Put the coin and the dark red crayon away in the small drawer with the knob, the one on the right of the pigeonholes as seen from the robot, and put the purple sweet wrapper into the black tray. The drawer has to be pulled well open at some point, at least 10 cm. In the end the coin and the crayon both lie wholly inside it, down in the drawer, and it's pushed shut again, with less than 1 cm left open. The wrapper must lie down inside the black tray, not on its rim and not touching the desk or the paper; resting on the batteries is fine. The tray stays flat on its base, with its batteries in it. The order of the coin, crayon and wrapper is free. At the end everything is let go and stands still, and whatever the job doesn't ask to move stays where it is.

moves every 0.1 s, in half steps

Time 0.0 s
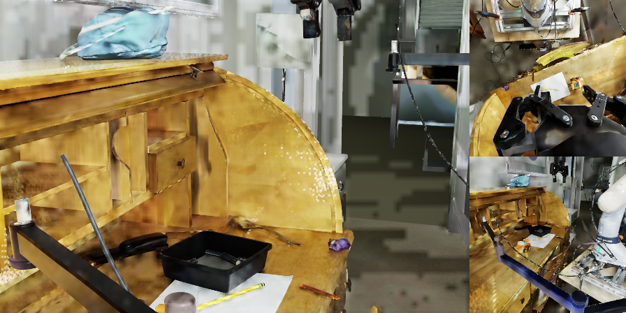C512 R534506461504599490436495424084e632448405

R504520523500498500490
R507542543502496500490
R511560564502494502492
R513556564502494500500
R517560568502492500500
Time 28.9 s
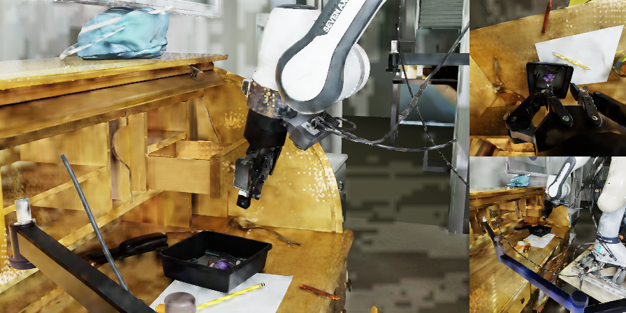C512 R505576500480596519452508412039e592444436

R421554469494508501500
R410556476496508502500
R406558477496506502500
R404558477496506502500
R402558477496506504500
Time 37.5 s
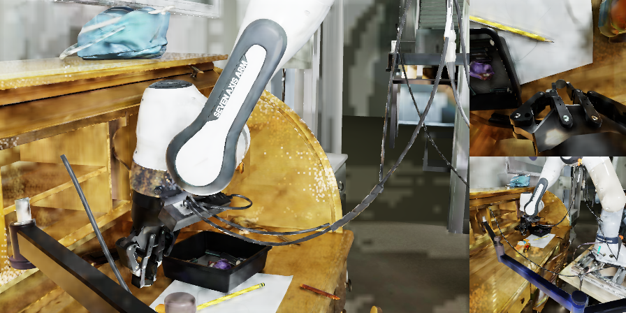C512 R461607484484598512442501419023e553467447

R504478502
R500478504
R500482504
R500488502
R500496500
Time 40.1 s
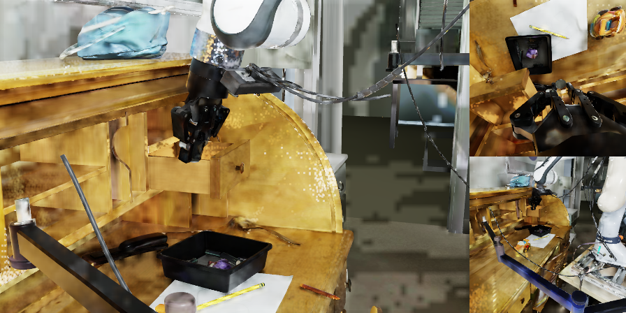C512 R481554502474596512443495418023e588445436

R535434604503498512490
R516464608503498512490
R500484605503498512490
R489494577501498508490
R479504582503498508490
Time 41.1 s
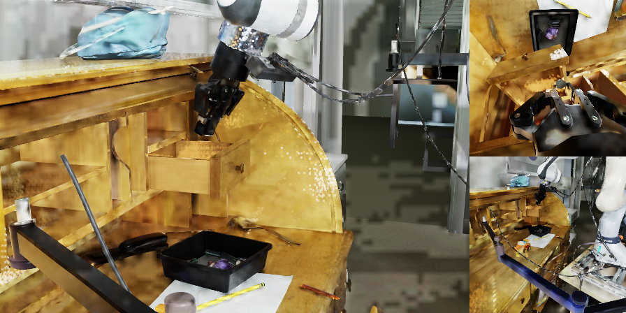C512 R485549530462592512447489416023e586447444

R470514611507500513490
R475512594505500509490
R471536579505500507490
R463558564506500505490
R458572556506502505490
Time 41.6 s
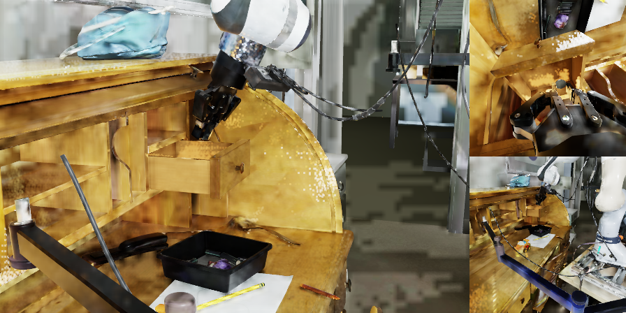C512 R482554542458590512448487416023e580451451

R463562546
R466556538
R470546535
R472540531
R475536527
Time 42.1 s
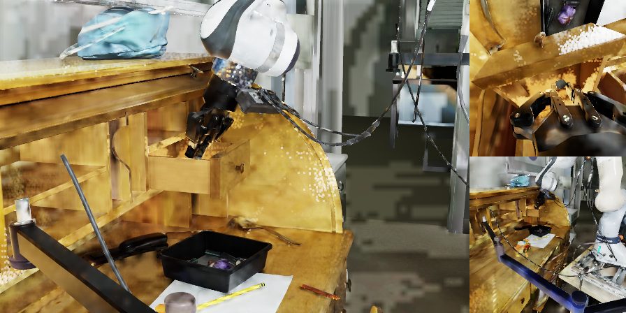C512 R479564545458590512448487416023e574456457

R477532526
R477526526
R479522524
R481520524
R481520524
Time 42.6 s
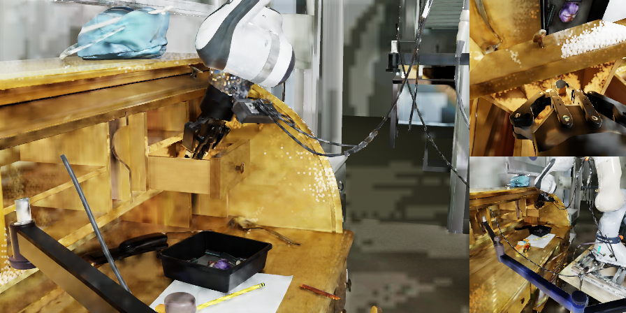C512 R477569545458590512448487416023e572458459

R481520524
R483514522
R485510523
R488504521
R488502521
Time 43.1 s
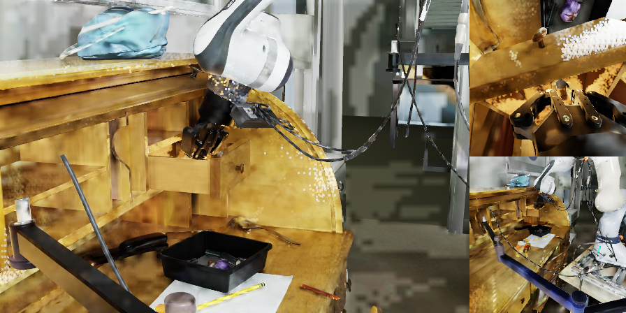C512 R476571546458590512448487416023e571460460

R488500519
R488500519
R490502515
R493504511
R497504508
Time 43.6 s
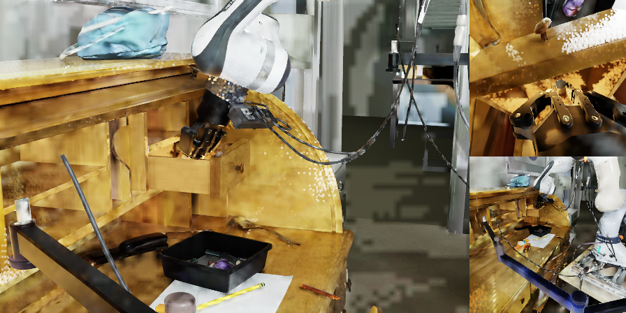C512 R475571548457589514447488416023e570461461

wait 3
R500496496
R500498496
R502498496
R502498496
R502498496
R502498496
R502498496
R502498496500500498514
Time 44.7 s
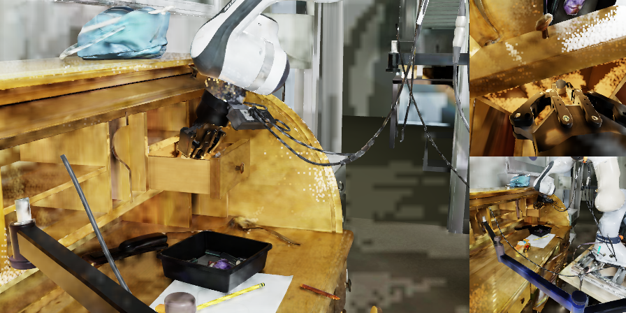C512 R474571549457589515447488416023e570461461

R502498496500500498512
R502498496500500498512
R502498496500500498505
R502498496
R502500496
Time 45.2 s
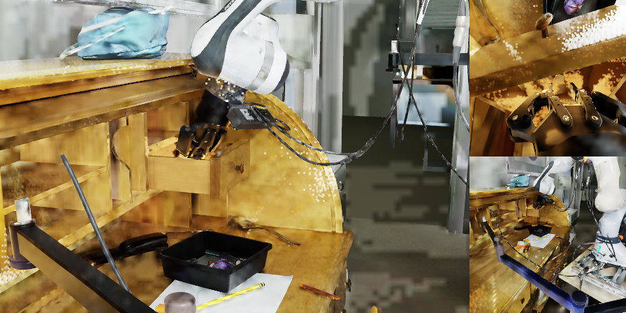C512 R474571549457589515447488416035e570461461

R504500496
R504502498
R506502499
R506502499
R506502499
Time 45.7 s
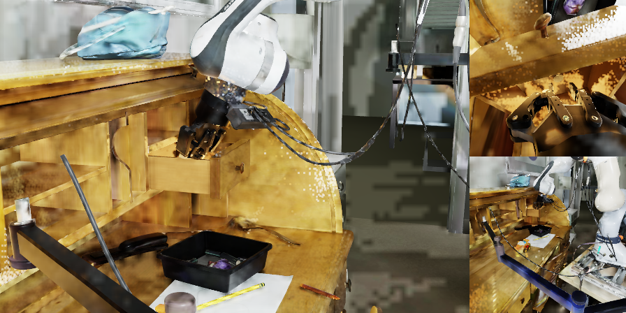C512 R474571548457589515447489416035e570460461

R515468496
R523436492
R532406487
R536388482
R556390466500500504500
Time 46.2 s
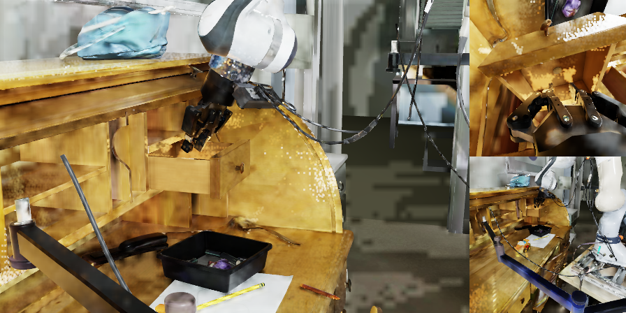C512 R478559548457589516447489416035e575455456

R572398452501500506500
R583426439503502506500
R588448431503502508500
R588464429505502511500
R568476447507500511500
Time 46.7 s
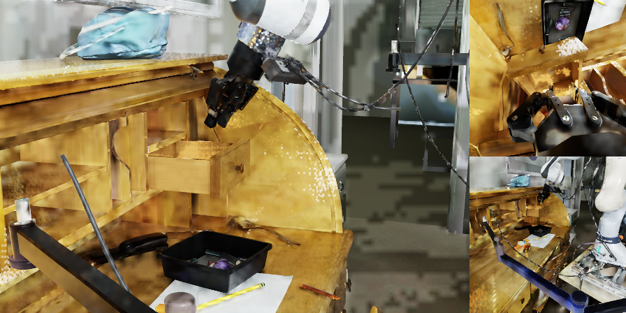C512 R490547540455588517446488417035e587447444

R566500451507500507500
R564518453506500503500
R566534451506500501500
R550528463506500503500
R544536465506500501500
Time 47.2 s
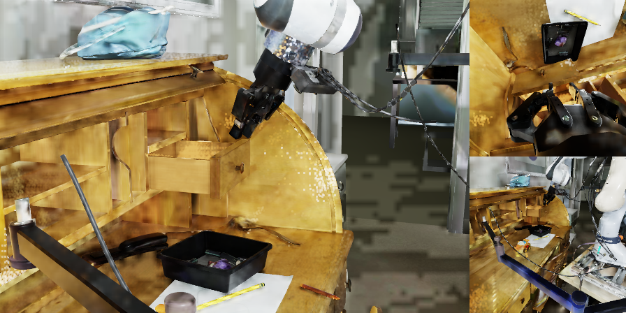C512 R504551529456588518445489417035e596443436

R538542466506500501500
R538554462506500499500
R528546469506498501500
R528548469506498499500
R530550469506498499500
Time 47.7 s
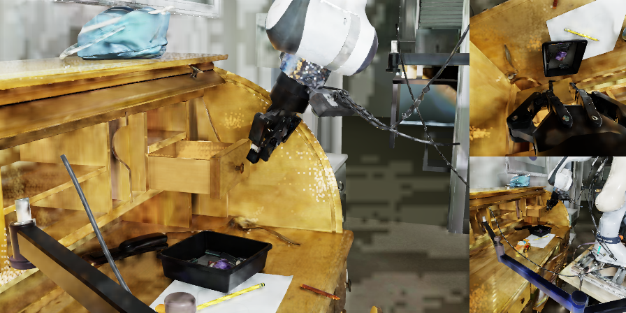C512 R512562522458589518444490418035e597443434

R536556466506500499500
R529544473506500499500
R531546473508500499500
R531550473508500497500
R536558470506500497500
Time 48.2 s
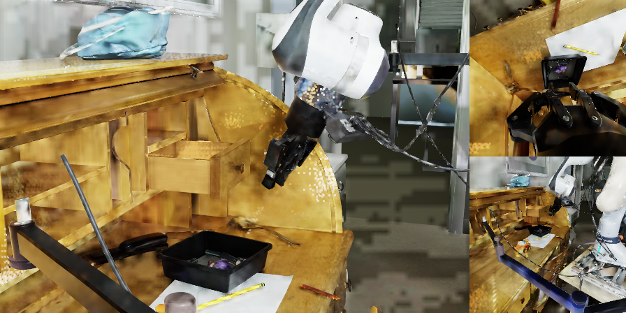C512 R519572514460590519443492418035e596443434

R531550477506498497500
R532556479507498495500
R534560482507500495500
R541568478507500493500
R532558485507500493500
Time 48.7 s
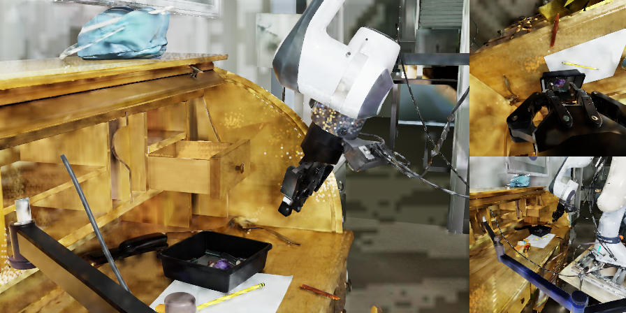C512 R526583506462591519442493419035e593443435

R534562486507500491500
R536564484507500491500
R536568482507500491500
R527560491507500491500
R521556494507500491500
